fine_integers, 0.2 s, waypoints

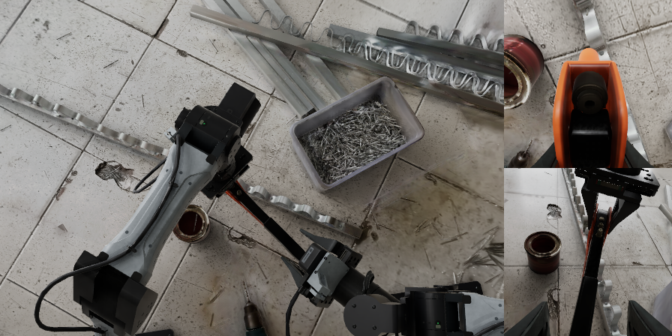R 143 -40 216, 68 61 -40, 72 -67 19, 52. L 291 66 151, -8 -4 -100, 60 -80 -2, 30. Camera 109 42 1049, 21 -3 -98, -15 -99 0
14322,-4006,21583,-21512,-10971,-15248,5220,29136,6633,15123,29686,9913,-1330,2971

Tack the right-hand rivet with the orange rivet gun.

14032,-4636,18674,-23129,-9310,-13884,4578,30150,7481,15038,29616,10134,-995,0
